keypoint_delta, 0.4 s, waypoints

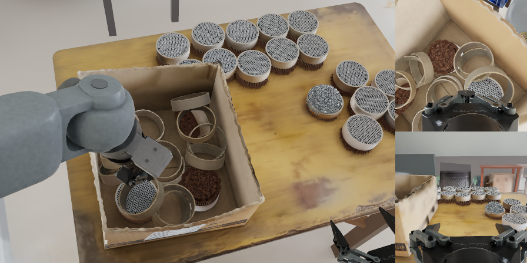R 335 707 254, -25 28 93, 96 -1 27, 101. L -48 742 335, 20 97 13, -54 22 -81, 3. Camera 870, 5 86 51, 100 -6 0

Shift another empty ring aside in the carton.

L487467555498499511495500502
